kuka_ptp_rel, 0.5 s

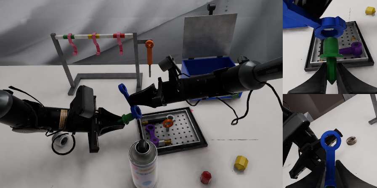R joints 16 124 -73 94 66 -105, 370 27 137, 3 97 -25, 85 -15 -50, 12. L joints -7 120 -49 81 -60 -16, 344 74 73, 24 -89 -40, -97 -19 -16, 13. Camera 16 -12 480, 73 4 -68, 1 -100 -5

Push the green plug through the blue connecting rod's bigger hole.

R: GRIP(0.4)
L: PTP_REL {A1 -0.05, A2 -0.12, A3 0.24, A4 -0.14, A5 -0.02, A6 0.14}
L: GRIP(0.5)
